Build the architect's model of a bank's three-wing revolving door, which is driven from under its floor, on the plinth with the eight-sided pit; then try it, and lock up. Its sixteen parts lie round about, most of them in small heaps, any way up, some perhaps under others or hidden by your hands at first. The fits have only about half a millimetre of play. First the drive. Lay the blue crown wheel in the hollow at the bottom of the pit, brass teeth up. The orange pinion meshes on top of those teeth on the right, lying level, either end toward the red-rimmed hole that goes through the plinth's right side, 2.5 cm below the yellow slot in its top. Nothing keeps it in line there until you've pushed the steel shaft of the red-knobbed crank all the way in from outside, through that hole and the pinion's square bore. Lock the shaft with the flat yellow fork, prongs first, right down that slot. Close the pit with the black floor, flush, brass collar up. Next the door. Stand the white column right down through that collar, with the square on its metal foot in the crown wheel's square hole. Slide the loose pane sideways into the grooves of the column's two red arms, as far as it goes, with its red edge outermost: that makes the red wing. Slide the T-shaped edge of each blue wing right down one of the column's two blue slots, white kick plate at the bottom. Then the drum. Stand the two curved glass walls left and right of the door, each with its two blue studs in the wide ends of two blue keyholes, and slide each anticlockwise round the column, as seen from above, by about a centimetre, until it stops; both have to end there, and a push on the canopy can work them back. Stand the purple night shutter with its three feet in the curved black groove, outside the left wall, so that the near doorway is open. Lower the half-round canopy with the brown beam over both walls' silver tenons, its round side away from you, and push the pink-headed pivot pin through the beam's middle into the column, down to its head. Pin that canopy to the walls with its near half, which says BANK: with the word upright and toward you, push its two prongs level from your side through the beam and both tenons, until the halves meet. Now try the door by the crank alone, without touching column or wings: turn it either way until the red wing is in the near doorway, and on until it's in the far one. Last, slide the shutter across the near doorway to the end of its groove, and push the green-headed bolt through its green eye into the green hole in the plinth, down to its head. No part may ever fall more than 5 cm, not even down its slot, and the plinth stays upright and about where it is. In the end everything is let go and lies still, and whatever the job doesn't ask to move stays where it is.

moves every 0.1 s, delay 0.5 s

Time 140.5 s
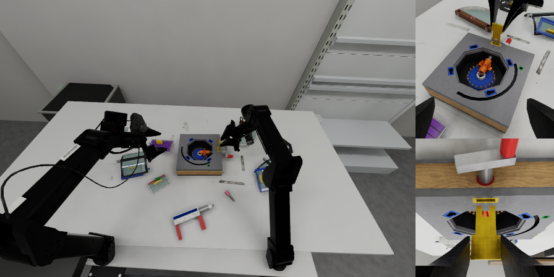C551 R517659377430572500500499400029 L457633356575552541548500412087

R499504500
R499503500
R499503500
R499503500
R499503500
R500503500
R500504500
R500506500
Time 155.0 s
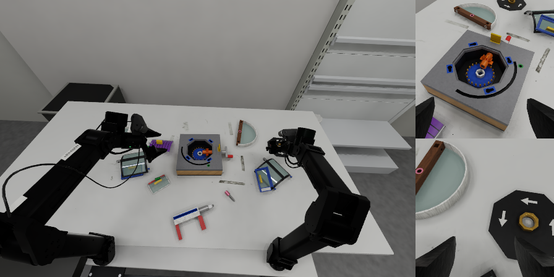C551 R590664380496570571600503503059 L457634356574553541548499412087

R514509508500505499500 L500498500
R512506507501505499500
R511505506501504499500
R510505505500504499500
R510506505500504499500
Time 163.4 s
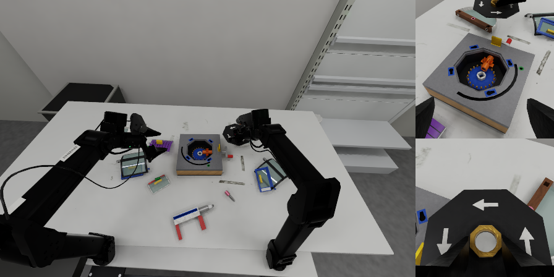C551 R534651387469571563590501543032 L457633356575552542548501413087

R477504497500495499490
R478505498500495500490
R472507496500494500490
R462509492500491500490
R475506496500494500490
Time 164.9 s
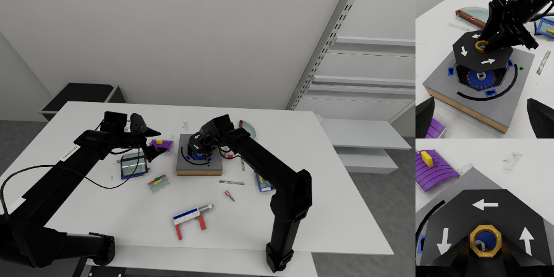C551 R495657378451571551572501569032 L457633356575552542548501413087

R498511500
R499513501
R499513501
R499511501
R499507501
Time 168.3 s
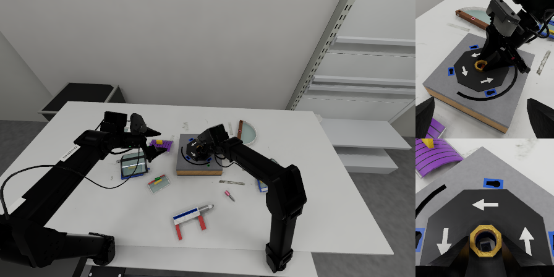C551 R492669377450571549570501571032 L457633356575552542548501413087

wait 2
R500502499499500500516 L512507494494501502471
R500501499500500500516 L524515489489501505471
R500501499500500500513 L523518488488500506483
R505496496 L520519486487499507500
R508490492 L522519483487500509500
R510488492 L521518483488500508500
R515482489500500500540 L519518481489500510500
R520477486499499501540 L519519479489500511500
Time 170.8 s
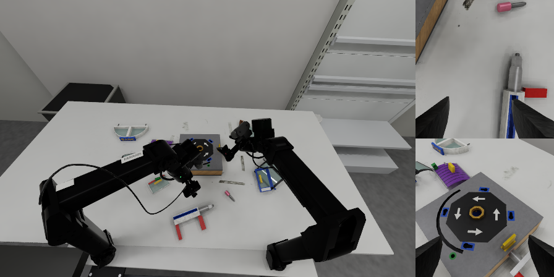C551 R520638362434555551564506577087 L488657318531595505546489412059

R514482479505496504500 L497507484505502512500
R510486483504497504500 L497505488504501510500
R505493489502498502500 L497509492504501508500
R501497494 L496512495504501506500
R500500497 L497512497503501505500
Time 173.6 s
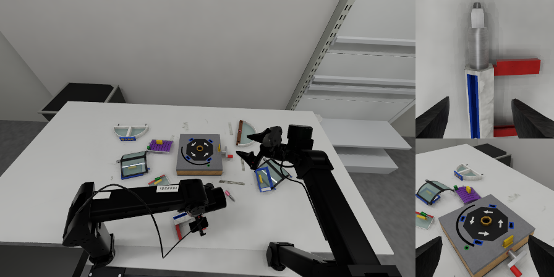C551 R532623349424539552558502582087 L488675301494598517535518408059

L501506501
L500505501
L500504501
L500503501501500500460
L500501500501501500460
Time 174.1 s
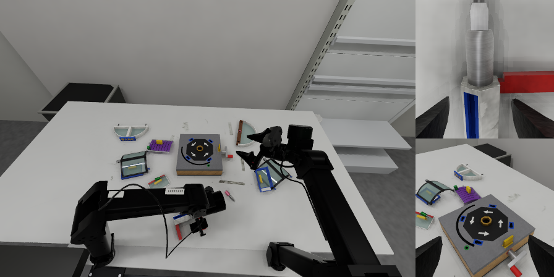C551 R532623349424539552558502582087 L488681302494598518536519409059

L500501500500501500460
L501500500500501500469
L501500500500500500469
L500500500500500500469
L500494499
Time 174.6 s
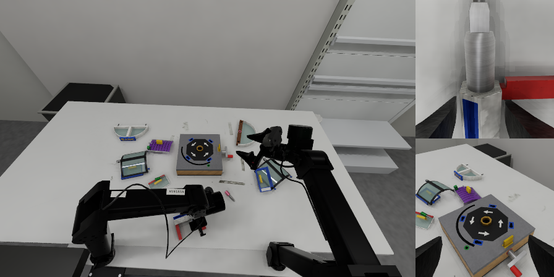C551 R532623349424539552558502582087 L488683302494598519536520409031

L500487499
L500473500
L499462500
L498473499
L496490498
L496499498
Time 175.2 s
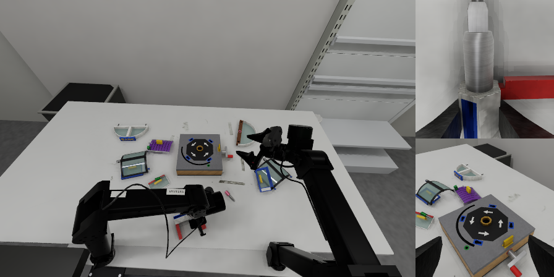C551 R532623349424539552558502582087 L488681303494598519536520409032

L498499499
hold
hold
hold
hold
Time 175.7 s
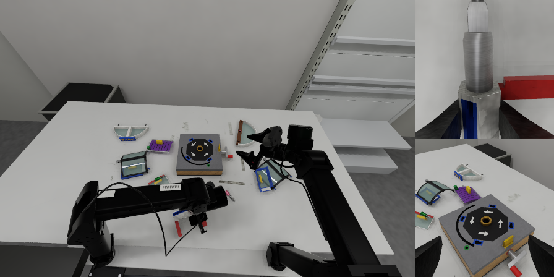C551 R532623349424539552558502582087 L488672303494598519536520409032

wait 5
R498506495493499497461 L490490495503507502490
R495513490486498495461 L480480491505515503490
R496514492488499495475 L483484494505512503490
R498516489487499494494 L486489497505513505490
R497515486485499493500 L485490498507517506490
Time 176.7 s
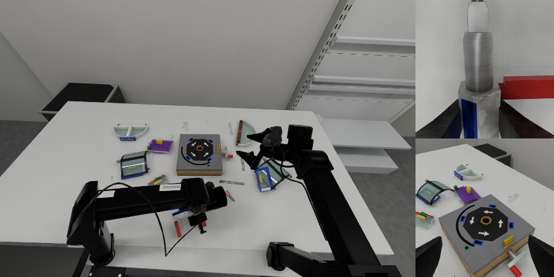C551 R532623349424539552558502582087 L488672302494598519536520409032

R496518480481498491500 L486487499508520506490
R497519477481497490500 L488488502508520507490
R498518475481496490500 L492491504508520508490
R498517473481496490500 L495491505508520508490
R498516471481495489500 L498492506509520509490
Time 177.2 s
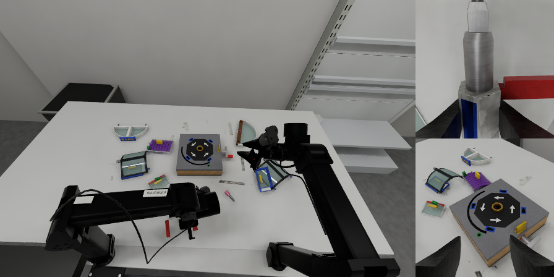C551 R530627344426553541555514582048 L480665299495596528515528405032

R498516470482495489500 L499492506509520509490
R492523474485496491500 L501493507509519509490
R485529479488496492500 L503494508508518509490
R488524488492498494500 L503496506506512507490
R496513496496500497500 L506496506506512507490
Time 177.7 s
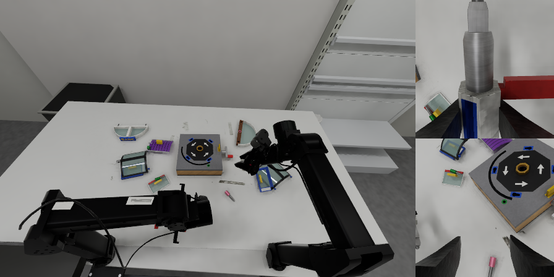C551 R528633333432572518553530579048 L477660300496591541483540410032

R500506500 L508495507508515509490
R501504500 L509495508509518511490
R501504500 L510495509509518511490
R501504500 L513495509509517511490
R501504500 L514494509510517512490
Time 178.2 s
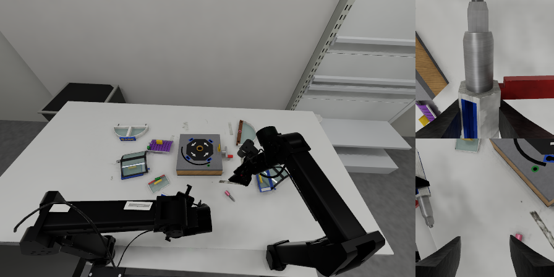C551 R523641325439579502551538577048 L477657303496585552457545422032

R501503500 L516495509510517513490
L516495509510516513490
L519495510510516513490
L520495510511516514490
L523497510511515515490
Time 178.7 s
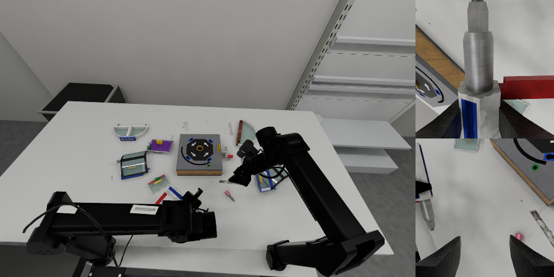C551 R523642324439579502551538577048 L482655306498576565428544446032

L524498511511515515490
L527499512511514515490
L530499513511513516490
L532503515511512517490
L531505516510511516490
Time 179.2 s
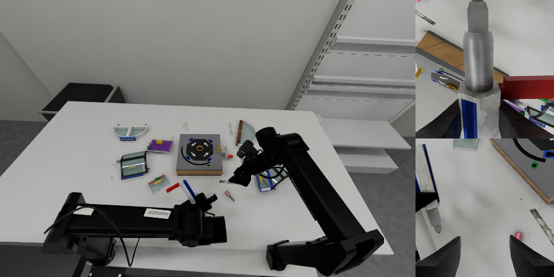C551 R523642324439580501552538577048 L491653310500566575411535469032

L522503513508507511490
L518503511506505509490
L516505510506504508490
L514507510505503507490
L511505509504502506490
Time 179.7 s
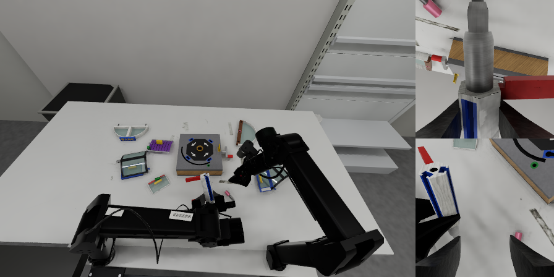C551 R523642324439580501552538577048 L505655315503555584402516493032

L509503508504501504490
L507503507504501504490
L506503506503501504490
L506502506503501504490
L506502506503501504490
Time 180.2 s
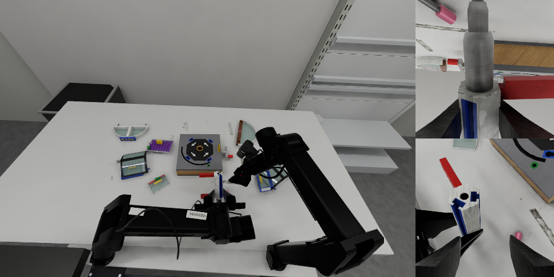C551 R523642324439580501552538577048 L513657319503550587400507500032

L506503506503501504490
L503502504503500503490
L501501503
L499500502
L499501502
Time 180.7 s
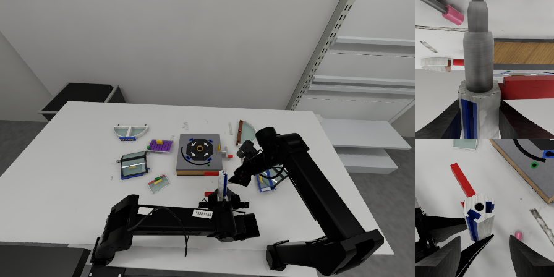C551 R523642324439580501552538577048 L516658321503548588400503502032

L499501502
L499501502
hold
hold
hold
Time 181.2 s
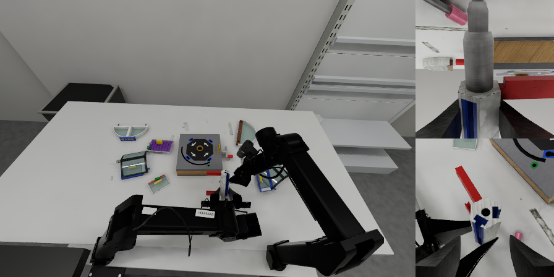C551 R523642324439580501552538577048 L517659321503547588400501502032

hold
hold
hold
R493508500
R488514501
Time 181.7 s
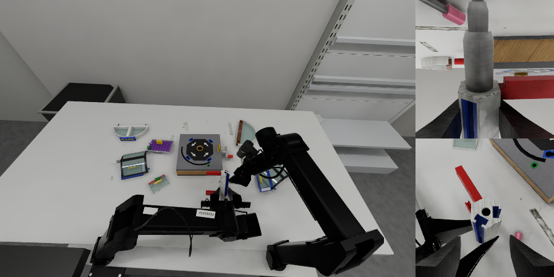C551 R523642324439580501552538577048 L517659322502545589400500502032

R488513501500501500500
R491510502
R492509501
R493507501
R495503501
R496502501
R495504500
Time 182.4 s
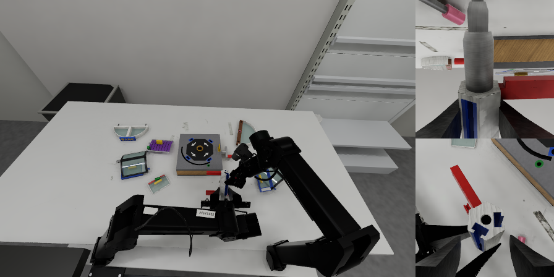C551 R519648325440580500552539576048 L517659322502545589400500502032

R496504500
R497502500
R497502500
R497503500
R497502500
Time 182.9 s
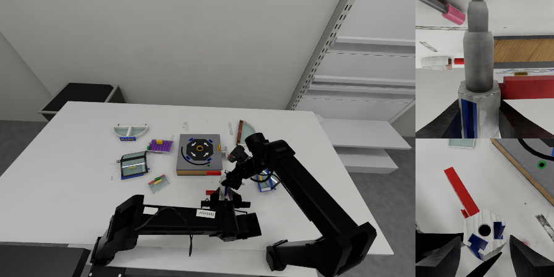C551 R517651325440580501553539576048 L517659322502545589400500502032

R498501500500500500460
R498500500500500500460
R499500500500500500467
R499500500501500500469
R499500500501500500469
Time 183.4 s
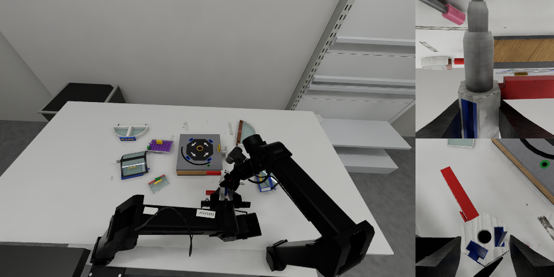C551 R516653325440580501553539576048 L517659322502545589400500502032

R499500500501500500469
R499499500
hold
hold
hold
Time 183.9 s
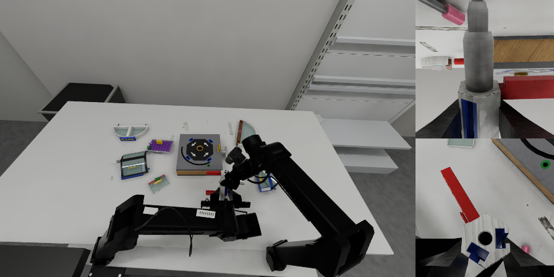C551 R516653325440580501553539576032 L517659322502545589400500502032

L500500500500501500514
L500500500499501500512
L501499500499500500510
L500501499
L499504499
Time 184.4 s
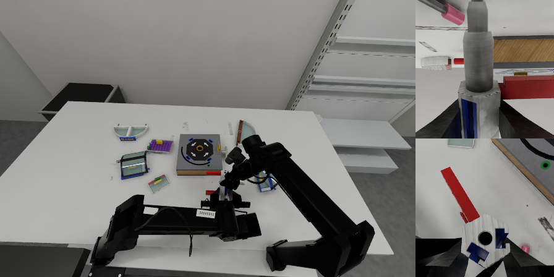C551 R516653325440580501553538576032 L517659322502545589400500502032

L499505499
L500500493
L500495486
L500493483
L500494485
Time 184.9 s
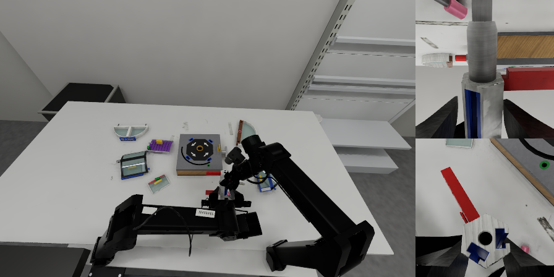C551 R515653325440580502553538576032 L517658322502545590400500502043

L499495489
L498496491
L499496492
L499496493
L499495493
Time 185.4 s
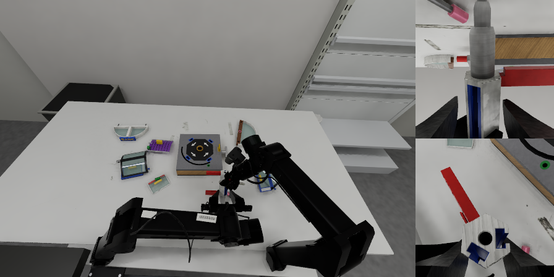C551 R515653325440580502553538576032 L517656317503546589400500503043

L499495493
L499497495
L499498498
hold
hold
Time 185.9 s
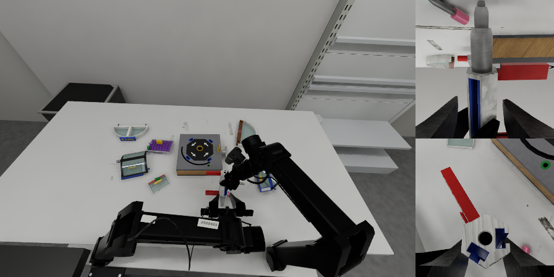C551 R515653325440580501553539576032 L517655313502546589400500502043

hold
hold
hold
hold
hold
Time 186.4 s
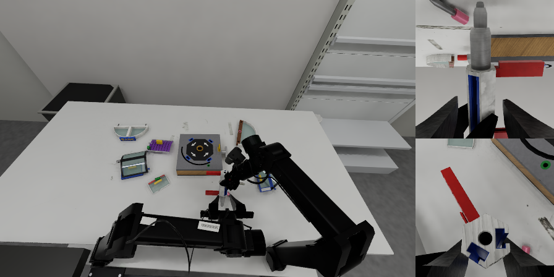C551 R515653325440580501553539576032 L517654312502546589400500502043

R497492512502502498490 L495503495498499497540
R493483525504504496490 L489507491495497495540
R492481532505506494490 L486508489493495493530
R496491519502505494490 L491505493495497495512
R496492519502506494490 L487505493494495495500
R494488525504507494490 L483506491492493493500
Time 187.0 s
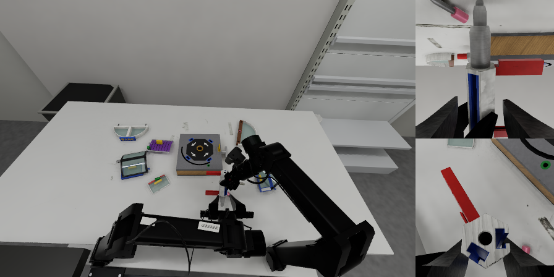C551 R515651326440580502553538576032 L516654311502546589400500502057

R491483533506508494490 L478507489491491492500
R495491521504506495490 L486505493493494494500
R495493520504507495490 L486504495493493494500
R492489526505509495490 L483504495493492493500
R489484534507510495490 L478504494492490493500
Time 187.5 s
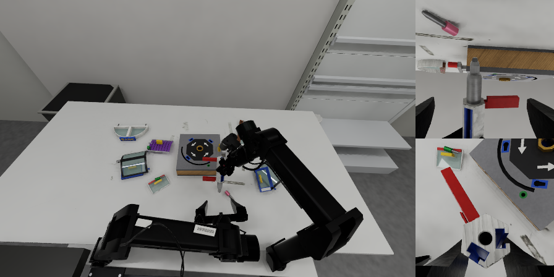C551 R511643338445583512560529575032 L510657308499553585401508494087

R495492522504508496490 L486503496494493495500
R494494522505509496490 L486502497493492495500
R490490528507511497490 L482502497492490494500
R487487533509511497490 L479501497492489494500
R486489535510513498490 L478501497492487493500
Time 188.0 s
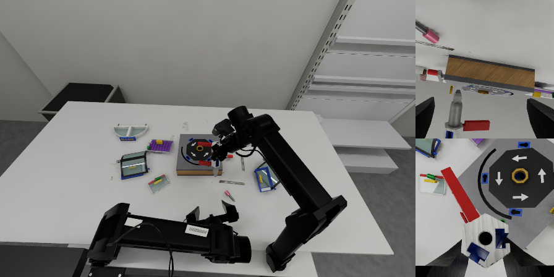C551 R506635350452584525569519570032 L501659305495561579403516481087

R485491535510515498490 L476501497491486493500
R487493530509513498490 L480500498492488494500
R486496531510514500490 L480499498492488493500
R483498535511516501490 L478499498491486492500
R486499528510513501490 L484499498492489494500
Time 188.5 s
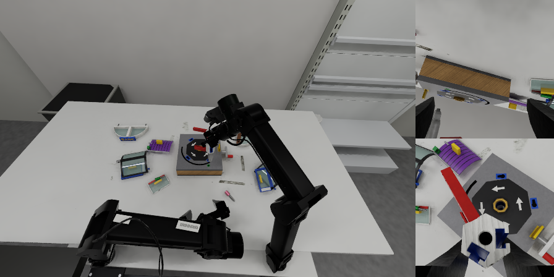C551 R501629362458582539577510562032 L494660304489569572409521466087

R492510521508510501490 L484498498492488494500
R494519518507509501490 L480497498491485492500
R496518515506507501490 L477494499490483490500
R497513510505505501490 L478494499489483490500
R501503507505504501490 L480494499489483490500
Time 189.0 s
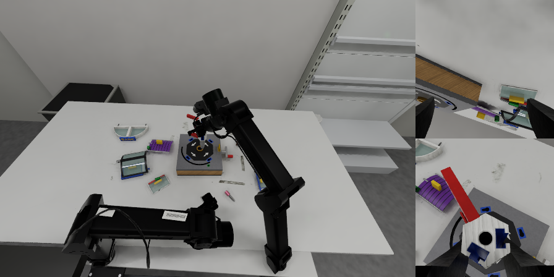C551 R493628374466576556587503549032 L484659304483578561419525446087

R501498507504503501490 L481493499489483489500
R501496506503503500490 L482491499489484488500
R501497505503503500490 L484489499490484487500
R502498505503503500490 L486488500490485487500
R501499505503503500490 L487487500490485486500
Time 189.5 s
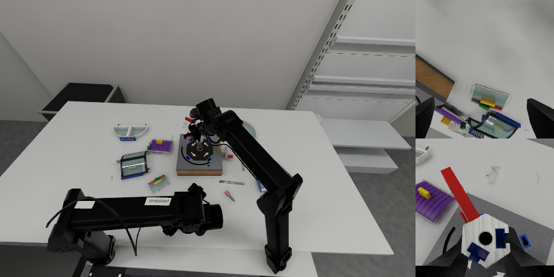C551 R491637377468573560589502545032 L474656305481588543441525423087

R501498504 L488484501491486484500
R501498502 L489482502492487483500
L490480503493488483500
L491479503494489482500
L492478503495490481500
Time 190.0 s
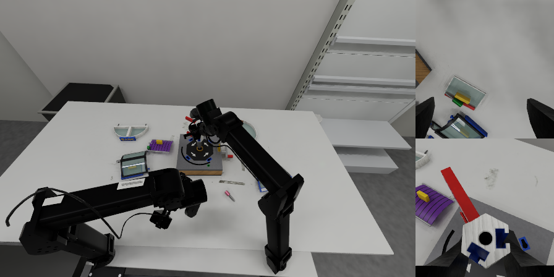C551 R491636378469572562590502543032 L467651307489595528465523409087

L493478504496490480500
L495478504497491480500
L497477505498492479500
L500477507500492479500
L501477509501492479500
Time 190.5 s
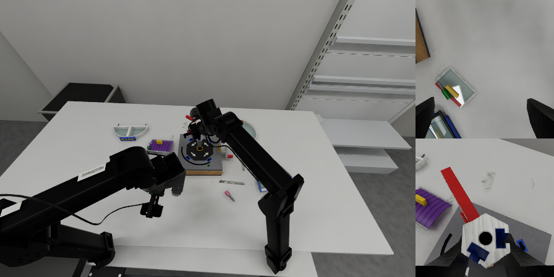C551 R492636379470571563591501542032 L461641309509598519491520402087

L502476511502493478500
L502476512502493478500
L503476515503494478500
L504476518505494478500
L504478522506494478500
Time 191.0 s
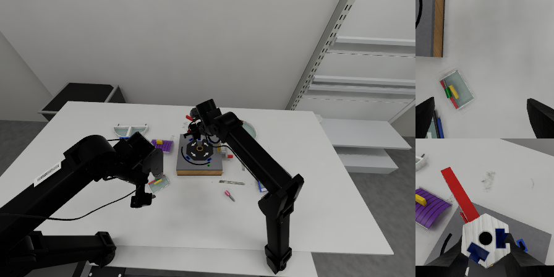C551 R492636379470571563591501542032 L457632313533592520514516402087

L503477525506495477500
L500479530507495477500
L499480532508496477500
L496485535508497479500
L495488534507498481500
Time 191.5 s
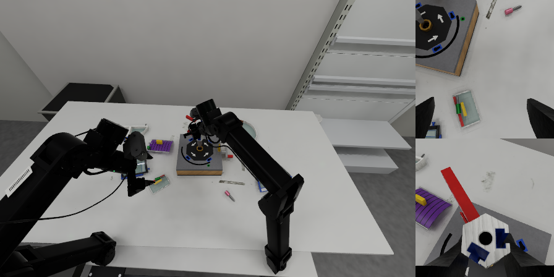C551 R492636379470571563591501542032 L455623321556578530533512406087

L495490528506499485500
L495492521506500487500
L494496517505500490500
L495497514505501491500
L496496511505501493500
